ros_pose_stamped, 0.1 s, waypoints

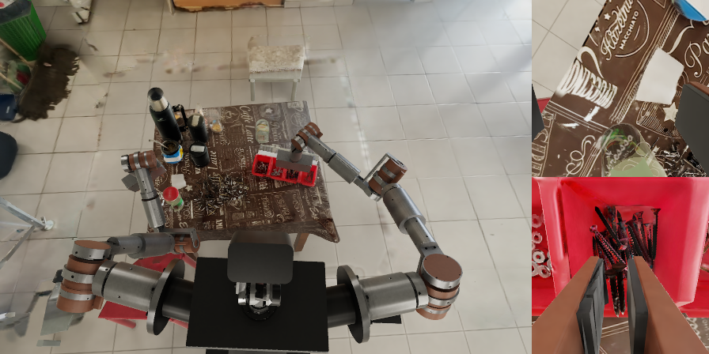R 564 -117 68, 16 -1 -99, -17 -99 -2, 11. L 457 457 130, 27 3 -96, 61 -78 14, 72. Camera -128 -4 1332, 46 0 -89, 3 -100 2
right_pose: {position: {x: 0.5637, y: -0.1169, z: 0.0684}, orientation: {x: -0.993, y: 0.086, z: -0.079, w: 0.001}}
right_gripper: {position: 0.0111}
left_pose: {position: {x: 0.4571, y: 0.4573, z: 0.1296}, orientation: {x: 0.933, y: 0.332, z: 0.131, w: 0.031}}
left_gripper: {position: 0.0719}

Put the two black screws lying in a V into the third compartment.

right_pose: {position: {x: 0.5658, y: -0.1169, z: 0.0558}, orientation: {x: -0.993, y: 0.086, z: -0.078, w: -0.001}}
right_gripper: {position: 0.0000}
left_pose: {position: {x: 0.4571, y: 0.4573, z: 0.1296}, orientation: {x: 0.934, y: 0.332, z: 0.131, w: 0.031}}
